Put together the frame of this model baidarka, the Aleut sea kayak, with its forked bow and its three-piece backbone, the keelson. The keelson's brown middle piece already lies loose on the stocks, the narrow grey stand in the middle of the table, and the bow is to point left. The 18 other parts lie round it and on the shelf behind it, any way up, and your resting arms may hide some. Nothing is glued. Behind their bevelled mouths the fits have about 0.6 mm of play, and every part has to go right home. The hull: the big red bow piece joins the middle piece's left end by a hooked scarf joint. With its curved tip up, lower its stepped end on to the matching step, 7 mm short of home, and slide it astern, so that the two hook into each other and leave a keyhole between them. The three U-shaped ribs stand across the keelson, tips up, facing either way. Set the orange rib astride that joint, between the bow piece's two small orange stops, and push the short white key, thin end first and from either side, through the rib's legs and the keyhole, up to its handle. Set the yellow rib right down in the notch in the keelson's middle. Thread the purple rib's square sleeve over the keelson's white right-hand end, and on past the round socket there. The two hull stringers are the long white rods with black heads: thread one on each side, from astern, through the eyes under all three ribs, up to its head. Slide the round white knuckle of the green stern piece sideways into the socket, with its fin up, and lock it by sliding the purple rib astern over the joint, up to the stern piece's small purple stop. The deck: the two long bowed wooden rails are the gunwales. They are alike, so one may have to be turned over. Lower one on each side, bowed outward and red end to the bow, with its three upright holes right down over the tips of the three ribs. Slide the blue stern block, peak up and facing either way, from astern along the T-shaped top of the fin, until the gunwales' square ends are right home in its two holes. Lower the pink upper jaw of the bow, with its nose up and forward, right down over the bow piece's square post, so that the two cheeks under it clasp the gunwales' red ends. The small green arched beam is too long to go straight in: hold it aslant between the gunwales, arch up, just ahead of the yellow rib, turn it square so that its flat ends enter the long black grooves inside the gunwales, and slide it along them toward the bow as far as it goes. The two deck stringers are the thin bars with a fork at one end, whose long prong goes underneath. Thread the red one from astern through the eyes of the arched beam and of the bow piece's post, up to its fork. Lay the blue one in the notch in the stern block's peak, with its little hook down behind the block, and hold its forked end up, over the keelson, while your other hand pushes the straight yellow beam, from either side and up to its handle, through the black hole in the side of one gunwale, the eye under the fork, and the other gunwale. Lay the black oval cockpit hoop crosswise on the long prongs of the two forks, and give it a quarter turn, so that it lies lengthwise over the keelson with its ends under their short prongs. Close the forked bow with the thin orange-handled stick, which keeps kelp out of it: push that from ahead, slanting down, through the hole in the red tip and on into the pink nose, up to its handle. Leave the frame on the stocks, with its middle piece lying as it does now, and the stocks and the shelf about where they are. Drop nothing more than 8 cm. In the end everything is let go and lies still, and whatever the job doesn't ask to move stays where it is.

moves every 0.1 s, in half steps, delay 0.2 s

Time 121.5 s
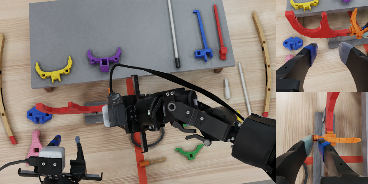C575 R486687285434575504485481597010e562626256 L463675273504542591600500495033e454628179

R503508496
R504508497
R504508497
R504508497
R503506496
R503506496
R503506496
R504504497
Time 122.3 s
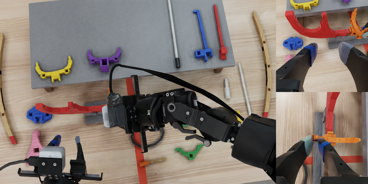C575 R486687285434575505485481597010e562626256 L463675273504542591600500495033e454628179

R502504498
R502504498
R502504498
R502502498
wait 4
R500502498500500500525
R500502498500500500525
R498496502500502502519
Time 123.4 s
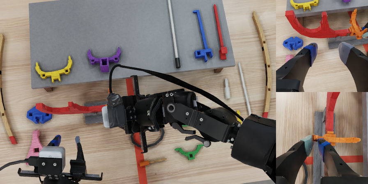C575 R486688285435576505485481597012e562626256 L463675273504542591600500495033e454628179

R494486513503502504500
R494488511
R495492509
R497492508
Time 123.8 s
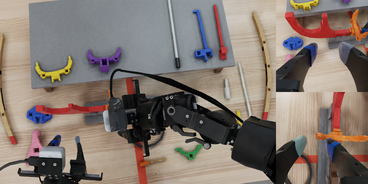C575 R487690283436577503484483597033e562627255 L463675273504542591600500495033e454628179

R497494506
R497496504
hold
hold
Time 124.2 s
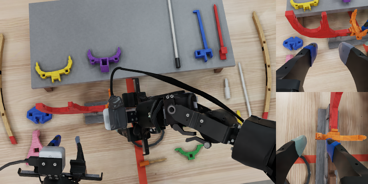C575 R487689284435576504485482597034e563626255 L463675273504542591600500495033e454628179

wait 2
R510472499
R520442499
R535444507515496496500
R545462512530492490500
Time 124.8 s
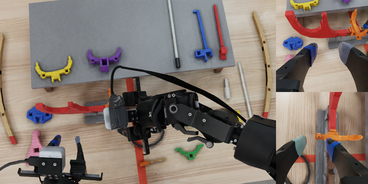C575 R488686284435576504485482597034e565626255 L463675273504542591600500495033e454628179

R556490515534490486489
R558506516532488486489
R560516516530486484493
R558516516530484484500
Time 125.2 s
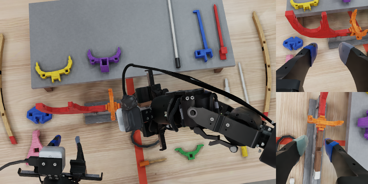C575 R497679288439578516479465591027e574621254 L463675273504542591600500495033e454628179

R560516518528482484500e527494479
R562518518526480483500e525496477
R561520514522482483500
R563522514522480483500
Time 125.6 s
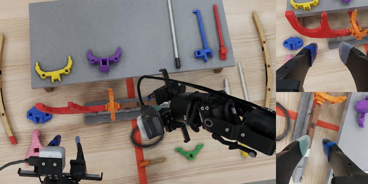C575 R509681294445579528463448577023e579618252 L463675273504542591600500495033e454628179

R564522517521478481500
R566520521521478479500e516494486
R564518522519478476500e512498485
R564522518515480478500
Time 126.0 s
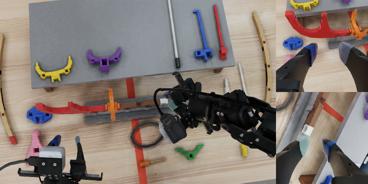C575 R519683297450580533445441560023e583616250 L463675273504542591600500495033e454628179

R565524515513478476500
R564520517514476474500
R562516522512476473500e504498497
R564516522510476473500e501504494
